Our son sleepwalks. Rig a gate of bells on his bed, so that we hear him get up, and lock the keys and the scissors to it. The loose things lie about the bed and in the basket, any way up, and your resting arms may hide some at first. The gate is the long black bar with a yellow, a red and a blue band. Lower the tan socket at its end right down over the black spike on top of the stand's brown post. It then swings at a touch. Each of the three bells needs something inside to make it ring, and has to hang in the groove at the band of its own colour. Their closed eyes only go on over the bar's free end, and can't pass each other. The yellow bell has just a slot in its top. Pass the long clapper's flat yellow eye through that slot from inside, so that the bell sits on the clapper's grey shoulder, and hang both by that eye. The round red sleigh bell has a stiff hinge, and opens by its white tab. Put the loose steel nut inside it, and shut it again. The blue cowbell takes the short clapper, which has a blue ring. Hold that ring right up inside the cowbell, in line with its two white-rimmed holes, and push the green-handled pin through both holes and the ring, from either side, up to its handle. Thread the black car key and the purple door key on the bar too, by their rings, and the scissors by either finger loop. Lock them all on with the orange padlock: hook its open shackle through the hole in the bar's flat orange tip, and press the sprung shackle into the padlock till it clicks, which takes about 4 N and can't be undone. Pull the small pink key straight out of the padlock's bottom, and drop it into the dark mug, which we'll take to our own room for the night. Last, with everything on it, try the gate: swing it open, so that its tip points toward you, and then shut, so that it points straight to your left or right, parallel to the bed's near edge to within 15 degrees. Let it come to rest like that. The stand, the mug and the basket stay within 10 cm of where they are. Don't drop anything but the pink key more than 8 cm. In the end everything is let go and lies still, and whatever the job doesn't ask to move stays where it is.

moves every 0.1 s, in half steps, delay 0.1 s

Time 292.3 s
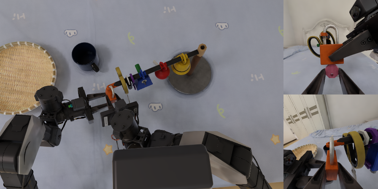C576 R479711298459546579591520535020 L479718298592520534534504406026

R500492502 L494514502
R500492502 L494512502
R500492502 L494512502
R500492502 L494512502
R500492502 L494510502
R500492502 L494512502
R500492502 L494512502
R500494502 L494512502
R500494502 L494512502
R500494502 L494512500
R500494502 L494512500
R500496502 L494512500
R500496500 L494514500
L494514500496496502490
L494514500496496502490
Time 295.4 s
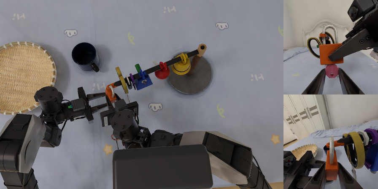C576 R479710299459546579591520535020 L479718298592518534533507406026

L492526500490496503490
L492526500492496504490
L492526500492496504490
L492526500492496504490
L492526500490496503490
L492526500490496503490
L492526500490496503490
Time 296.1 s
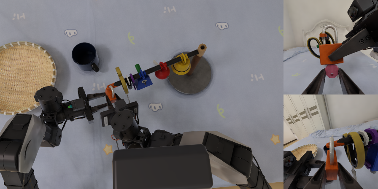C576 R479710299459546579591520535020 L479718298592518534533507406026

L490526499492496504490
L490524499490496503490
L494514500490496503490
L496502502490494503490
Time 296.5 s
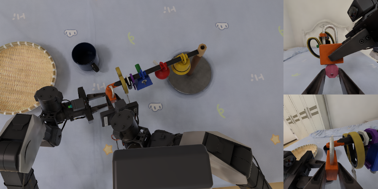C576 R479710299459546579591520535020 L479718298592519533533506406026

L498492502492494504490
R501528490496496492490 L510464499
R501550488495496488490 L512462501506504496490
R499540490497496490490 L512468501506504496490
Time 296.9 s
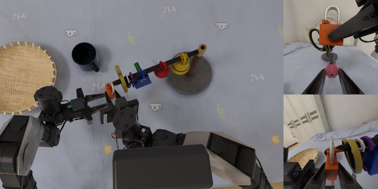C576 R479706299459543580591523534020 L477719298590524536537501407026

R498526494496498494490 L508480500
R498518496 L508480500504502496490
R498514496 L508478500506502496490
R500514496 L508480500506502498490
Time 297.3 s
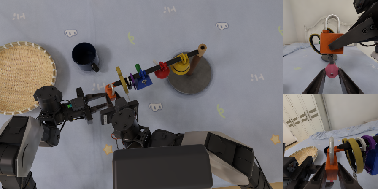C576 R478707299459544580591522534020 L478718298591523536536501407026

R500510496 L506486500
L504490500
L502494500
L502496500
